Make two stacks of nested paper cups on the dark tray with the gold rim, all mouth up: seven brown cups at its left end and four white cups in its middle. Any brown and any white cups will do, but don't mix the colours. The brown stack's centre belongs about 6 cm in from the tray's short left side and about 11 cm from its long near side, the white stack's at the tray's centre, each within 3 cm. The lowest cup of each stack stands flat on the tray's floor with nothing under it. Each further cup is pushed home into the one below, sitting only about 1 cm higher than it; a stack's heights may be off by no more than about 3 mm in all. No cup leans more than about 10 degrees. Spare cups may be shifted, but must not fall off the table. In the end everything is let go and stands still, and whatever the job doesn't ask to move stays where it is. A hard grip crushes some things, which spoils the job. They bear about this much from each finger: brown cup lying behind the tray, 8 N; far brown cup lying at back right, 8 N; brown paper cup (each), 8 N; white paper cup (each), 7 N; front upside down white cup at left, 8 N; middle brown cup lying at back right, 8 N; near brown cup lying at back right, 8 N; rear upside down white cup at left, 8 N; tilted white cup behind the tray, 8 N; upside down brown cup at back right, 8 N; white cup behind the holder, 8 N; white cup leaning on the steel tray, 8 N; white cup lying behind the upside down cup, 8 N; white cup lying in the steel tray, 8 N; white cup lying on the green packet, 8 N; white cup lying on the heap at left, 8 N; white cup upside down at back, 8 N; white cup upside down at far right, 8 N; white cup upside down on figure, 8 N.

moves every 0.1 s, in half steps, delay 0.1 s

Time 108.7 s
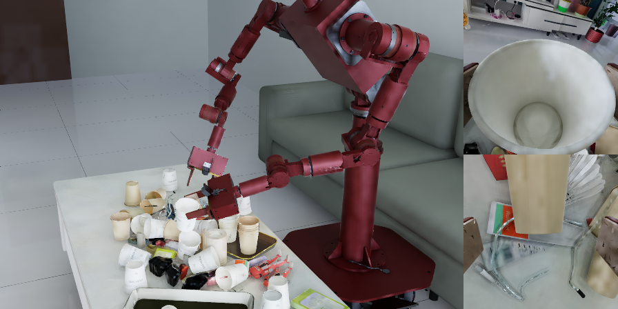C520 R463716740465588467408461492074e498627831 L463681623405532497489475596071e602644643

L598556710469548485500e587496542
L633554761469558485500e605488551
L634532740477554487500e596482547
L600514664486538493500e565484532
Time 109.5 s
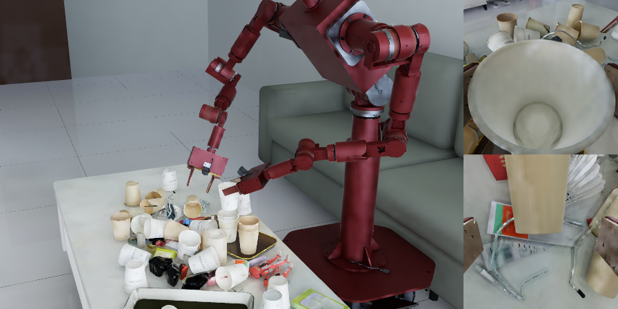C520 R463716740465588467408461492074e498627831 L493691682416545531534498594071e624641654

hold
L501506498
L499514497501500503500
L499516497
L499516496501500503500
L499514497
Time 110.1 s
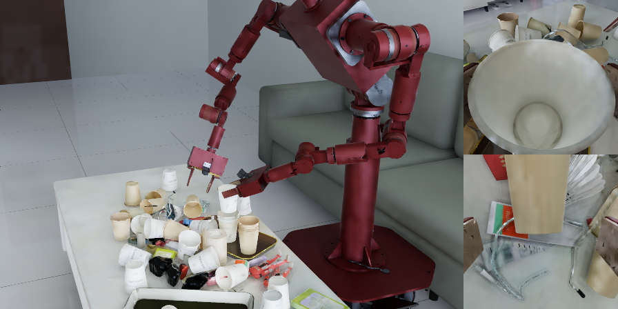C520 R463716740465588467408461492074e498627831 L493693682415544531533498594071e623641653

L501514498
L500516500
L500520500
L500522500
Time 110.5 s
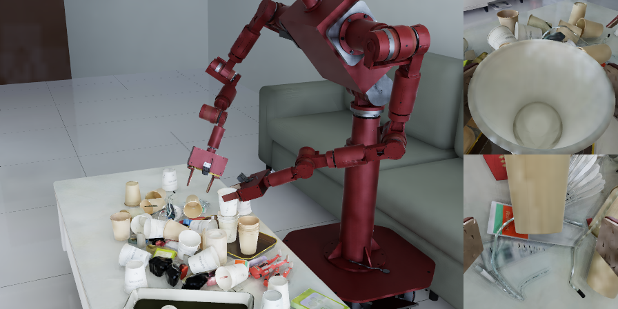C520 R463716740465588467408461492074e498627831 L493696681415543531533497594071e622642651

L500522500
L500520500
L500520500
L500520500
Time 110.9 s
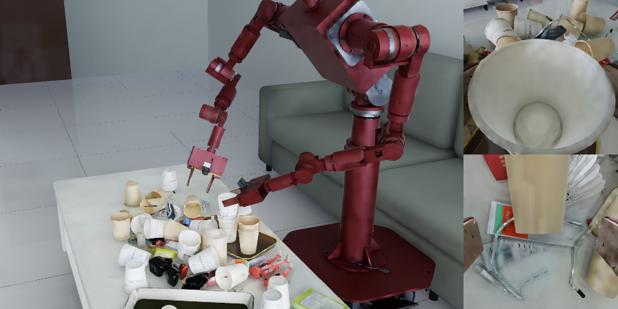C520 R463716740465588467408461492074e498627831 L493701681415543531533497594071e621642650

L500520500
L498522499
L500522500
L500512500
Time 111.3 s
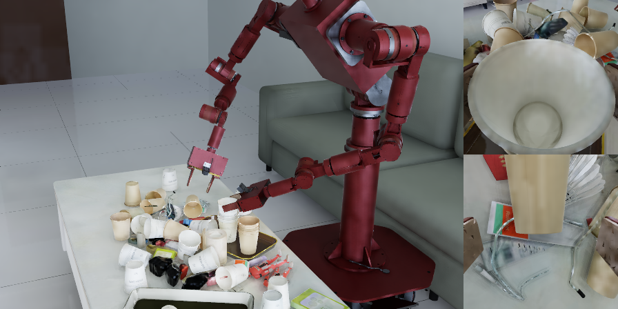C520 R463716740465588467408461492074e498627831 L493706681415543531533497594071e619642649

L500506500
L500508500
L500506500499500502514
L497500501
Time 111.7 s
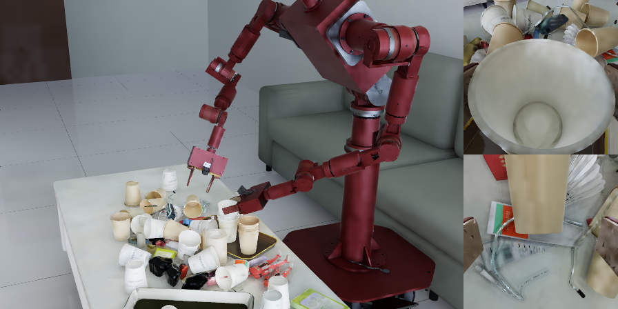C520 R463716740465588467408461492074e498627831 L493708681415543531533497594072e618643649

hold
hold
hold
hold
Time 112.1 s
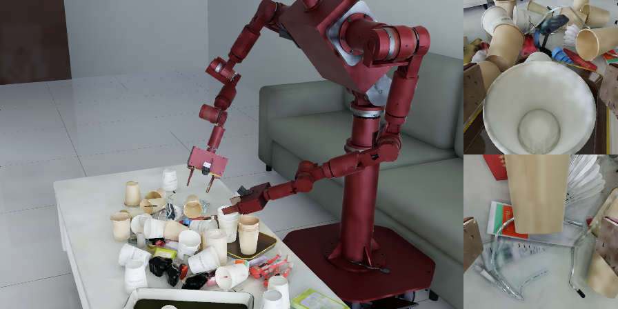C520 R463716740465588467408461492074e498627831 L493708681415542531533498594073e618643649

L503498499
L505498498
L509492499
L510484497
L510480495
L512478496
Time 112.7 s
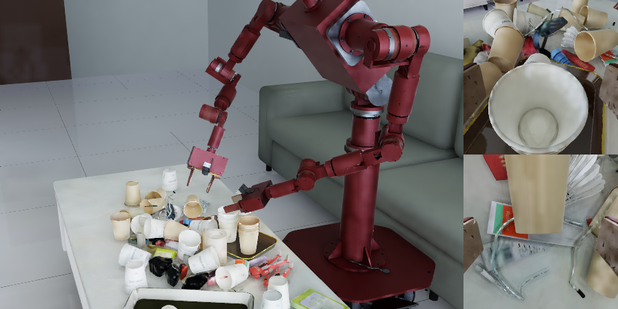C520 R463716740465588467408461492074e498627831 L494705681415542531533498594073e620642649

L512480496
L512480496
L507488498
L502496501
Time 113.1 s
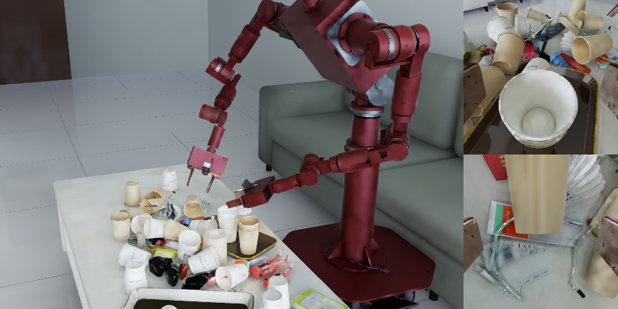C520 R463716740465588467408461492074e498627831 L496701680415542531533498594073e624642649

L500500500
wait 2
R496510499
R492520497
R493520495
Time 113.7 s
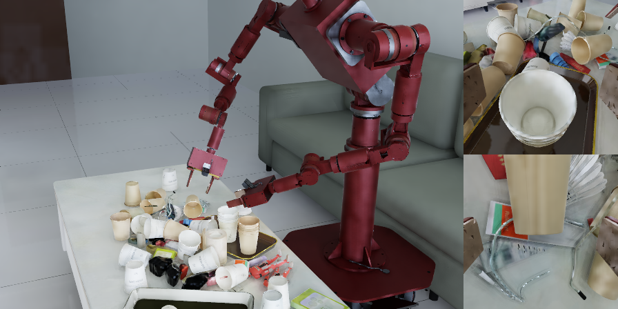C520 R463718740465588467408461492074e498627830 L497701680415543531533498594073e625642649

R493522495500498500500
R491522497
R491522497
R491522495
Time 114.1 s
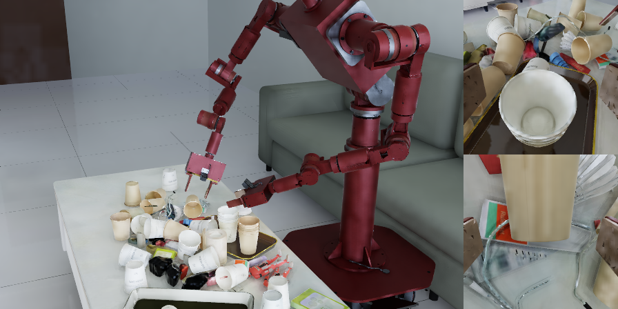C520 R461723740466588467408461491074e499628828 L497701680415543531533498594073e625642649

R491520495498498499500
R492520493
R492520493
R495518492
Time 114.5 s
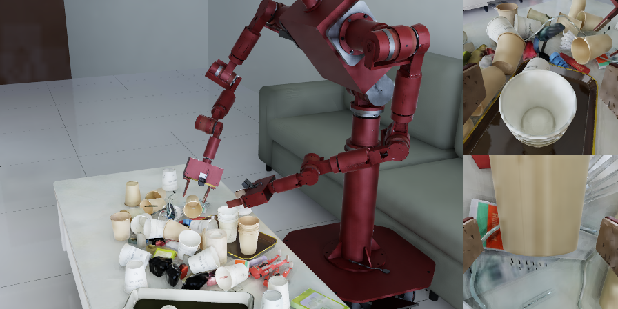C520 R459728739466588466408461491074e499629825 L497701680415543531533498594073e625642649

R495516492
R494512494
R495508496
R499504497500500500495
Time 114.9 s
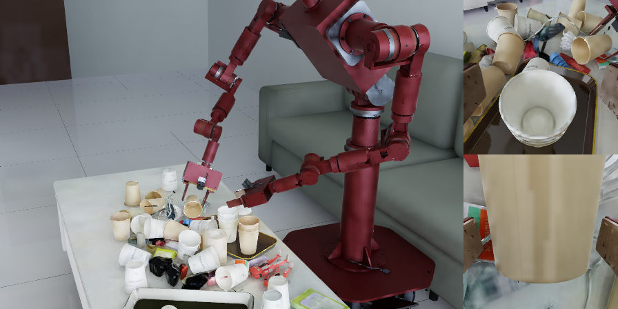C520 R458731737466588466408461491074e499629822 L497701680415543531533498594073e625642649

R501500498500500500495
R498500499500500500495
R500500500500500500495
R500500500500500500495
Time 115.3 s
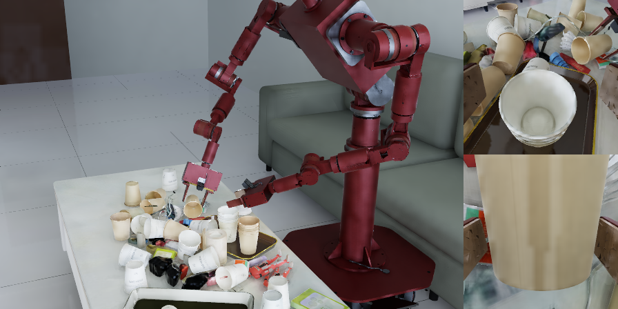C520 R458731737466588466408461491067e499629821 L497701680415543531533498594073e625642649

R500500500500500500495
R500500500500500500495
R500500500500500500495
R500500500500500500495
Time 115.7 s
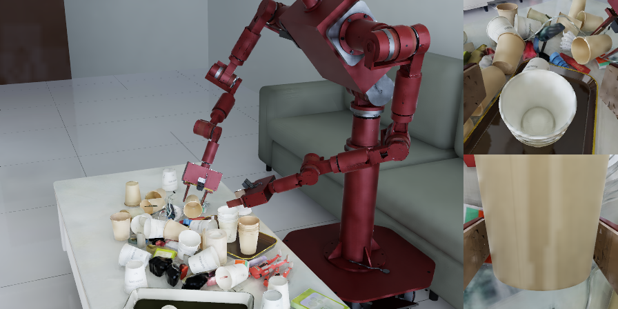C520 R458731737466588466408461491061e499629821 L497701680415543531533498594073e625642649

R500500500500500500495
R500500500500500500495
hold
hold
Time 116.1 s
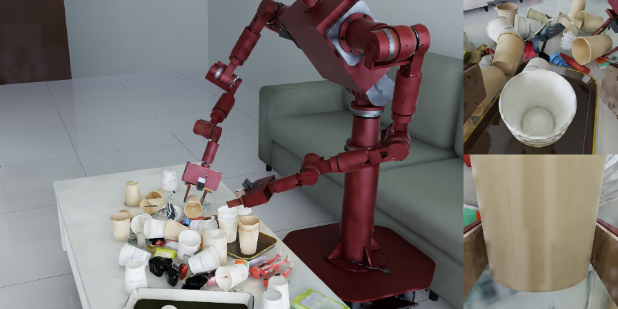C520 R458731737466588466408461491055e499629821 L497701680415543531533498594073e625642649

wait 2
R500494500500500500495
R500490500500500500509
R502486501
R501480503
